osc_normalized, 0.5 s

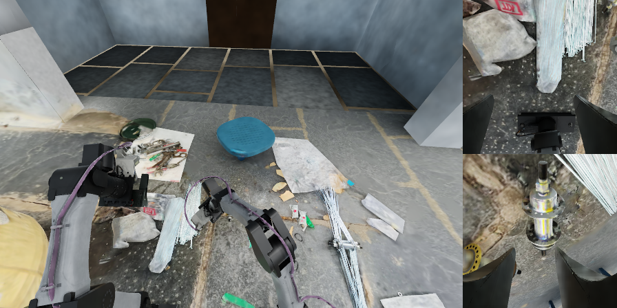R 409 38 63, 26 32 -91, 58 70 41, 43. L 270 288 319, 46 -1 -89, 0 -100 1, 87. Camera -44 -53 876, 70 2 -71, 3 -100 0

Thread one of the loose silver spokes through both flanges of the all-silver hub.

[0.035, 0.038, -0.091, -0.005, 0.001, 0.015, 0.01, 0.000, 0.000, 0.000, 0.000, 0.000, 0.000, -1.00]
